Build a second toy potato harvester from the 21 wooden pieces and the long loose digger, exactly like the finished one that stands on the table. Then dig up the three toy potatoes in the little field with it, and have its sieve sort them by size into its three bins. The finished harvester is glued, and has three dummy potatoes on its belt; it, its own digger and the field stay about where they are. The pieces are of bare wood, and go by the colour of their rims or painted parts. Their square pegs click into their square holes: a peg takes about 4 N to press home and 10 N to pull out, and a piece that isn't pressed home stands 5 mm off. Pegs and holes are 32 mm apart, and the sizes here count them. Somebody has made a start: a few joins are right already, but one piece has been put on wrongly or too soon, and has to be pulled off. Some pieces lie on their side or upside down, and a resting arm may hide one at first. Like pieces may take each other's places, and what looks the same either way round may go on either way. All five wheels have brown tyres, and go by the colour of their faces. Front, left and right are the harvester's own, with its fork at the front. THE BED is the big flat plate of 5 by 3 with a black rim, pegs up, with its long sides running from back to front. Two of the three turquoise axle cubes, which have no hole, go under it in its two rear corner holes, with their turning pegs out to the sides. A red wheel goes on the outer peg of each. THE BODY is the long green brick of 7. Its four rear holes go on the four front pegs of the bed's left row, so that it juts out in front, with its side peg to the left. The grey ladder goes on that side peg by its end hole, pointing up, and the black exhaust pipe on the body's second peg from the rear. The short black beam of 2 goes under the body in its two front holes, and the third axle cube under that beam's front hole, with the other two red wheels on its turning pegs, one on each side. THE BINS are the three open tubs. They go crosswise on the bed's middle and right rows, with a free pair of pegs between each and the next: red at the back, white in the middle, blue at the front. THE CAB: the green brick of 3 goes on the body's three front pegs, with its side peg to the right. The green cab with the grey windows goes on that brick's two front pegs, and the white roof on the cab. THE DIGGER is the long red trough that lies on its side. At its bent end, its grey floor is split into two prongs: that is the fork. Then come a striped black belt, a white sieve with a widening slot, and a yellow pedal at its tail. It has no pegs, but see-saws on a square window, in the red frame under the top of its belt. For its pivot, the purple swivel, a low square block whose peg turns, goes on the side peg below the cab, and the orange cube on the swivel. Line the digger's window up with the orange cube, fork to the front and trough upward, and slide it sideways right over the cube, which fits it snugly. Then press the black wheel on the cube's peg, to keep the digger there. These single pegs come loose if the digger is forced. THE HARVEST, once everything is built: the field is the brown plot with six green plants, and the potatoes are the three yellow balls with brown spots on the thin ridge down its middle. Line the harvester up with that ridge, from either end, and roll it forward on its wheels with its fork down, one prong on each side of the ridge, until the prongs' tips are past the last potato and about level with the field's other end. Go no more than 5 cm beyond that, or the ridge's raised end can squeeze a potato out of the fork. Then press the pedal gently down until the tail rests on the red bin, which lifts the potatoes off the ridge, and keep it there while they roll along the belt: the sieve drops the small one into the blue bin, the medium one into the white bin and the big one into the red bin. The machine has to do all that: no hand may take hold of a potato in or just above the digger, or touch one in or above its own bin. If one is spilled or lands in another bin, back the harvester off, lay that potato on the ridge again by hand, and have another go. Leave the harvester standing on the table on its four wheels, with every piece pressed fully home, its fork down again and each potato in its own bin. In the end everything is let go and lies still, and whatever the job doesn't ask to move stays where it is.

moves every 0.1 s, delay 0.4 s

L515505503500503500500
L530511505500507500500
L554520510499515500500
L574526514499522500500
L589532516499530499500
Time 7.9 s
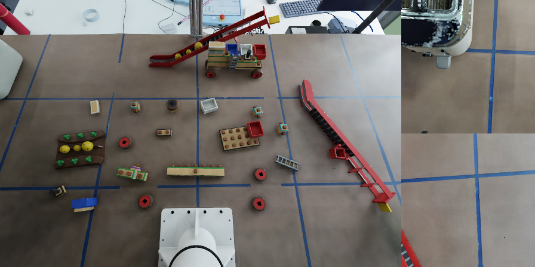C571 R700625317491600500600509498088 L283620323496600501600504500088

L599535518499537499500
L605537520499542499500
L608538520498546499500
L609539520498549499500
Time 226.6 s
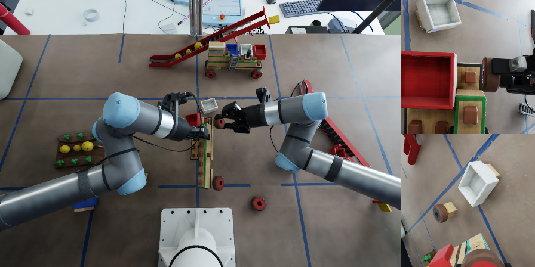C571 R518649312422562511553574460052 L506645297564577504577437488032

hold
R499501500
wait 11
R499501500
R498501500
R498501500
hold
hold
hold
hold
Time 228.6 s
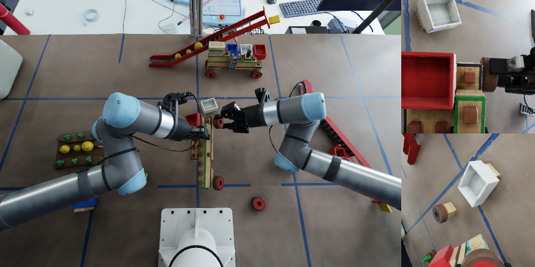C571 R517650313422562511553574460052 L505646297563577504577437489033

hold
R499501499
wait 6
R499501499500499500521
R499501499500499500521
R499501499500499500521
R499500499500500500521
R500500499499500500521
R500500500500500500507
hold
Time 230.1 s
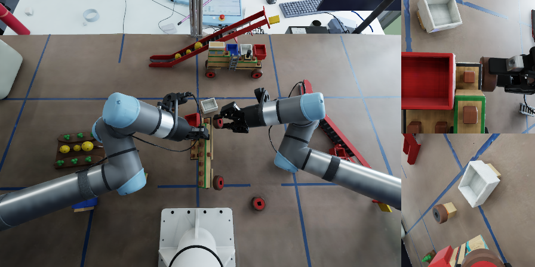C571 R517650313422562511553574460052 L505646297563577504577437489033

hold
hold
hold
hold
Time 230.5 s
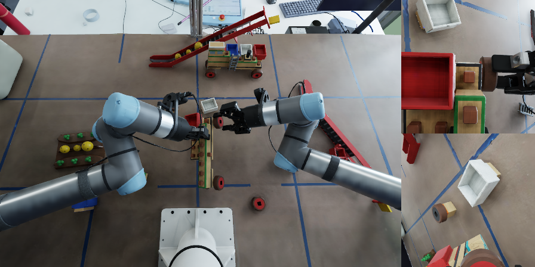C571 R517650313422562511554574460072 L506645297564577504577437488033

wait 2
R507494499
R514489498
R521483497
R526480498
R522483498
R516488499
R510493500
R505496500
R503498501
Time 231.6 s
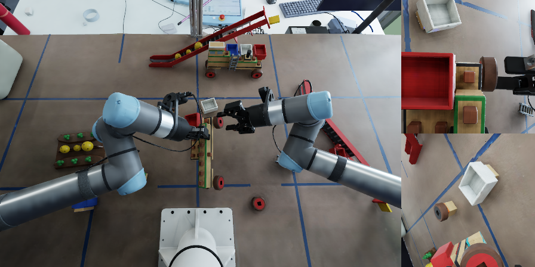C571 R521647312422562510554574460072 L506645297564577504577437488033

R502499501
hold
hold
hold
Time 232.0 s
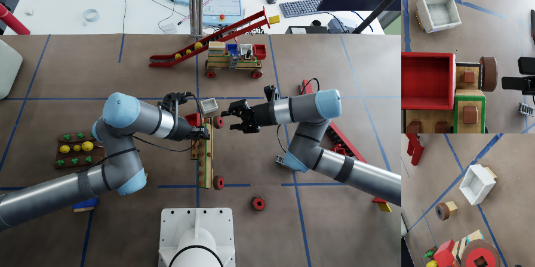C571 R524644311422562510554574460072 L506645297564577504577437488032

hold
hold
R513499494495503498480
R527497488491507495480
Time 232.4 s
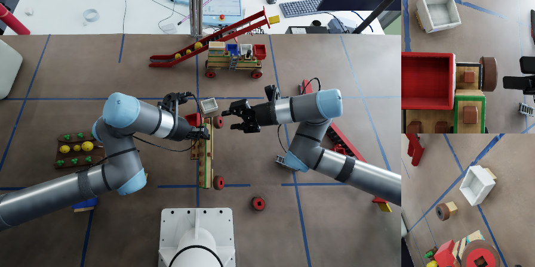C571 R524644312422562511554574460072 L506645297564577504577437488032

R547499477482515490480
R563501469475521485490
R572505463470528481487
R576507460467533478500
R575509460467538476500
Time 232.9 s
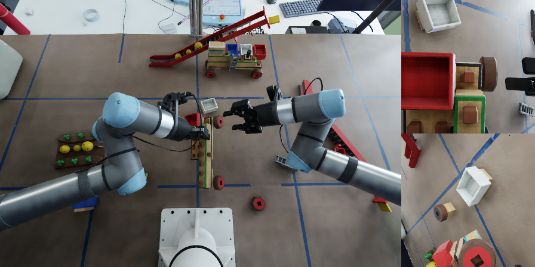C571 R528644310424564510554571455065 L506645297564577504577437488032

R573511459467541475500
R570512460470543474500
R569513460472545473500
R569514460475546473500
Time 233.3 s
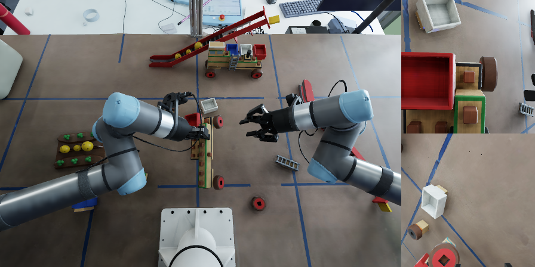C571 R545645302438578509549547427052 L506645297564577504577437488032

R570515460478548473500
R571516459482547473500
R571517459485546474500
R567517461489541476500
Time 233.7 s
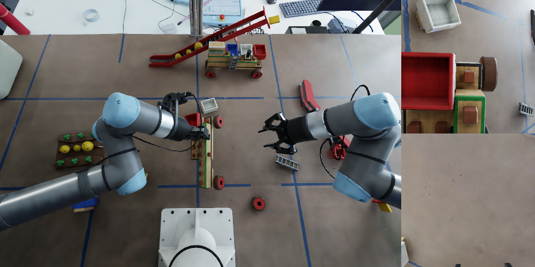C571 R562648293459591506525517405052 L506645297564577504577437488032

R563518464491537479500
R552516470494528483500
R542515476496522487500
R531513482498515491500
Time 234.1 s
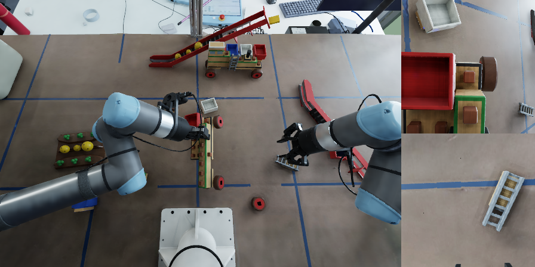C571 R579652283482598503488501401052 L506645297564577504577437488032

R522512486499510493500
R514509491499506496500
R508506494500504498500
R504504496
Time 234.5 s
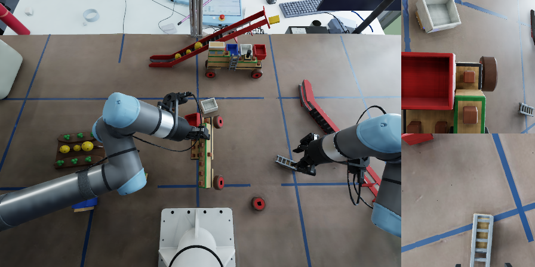C571 R591656277496600500466499406052 L506645297564577504577437488032

R503503497
R501502498
R501502499
hold
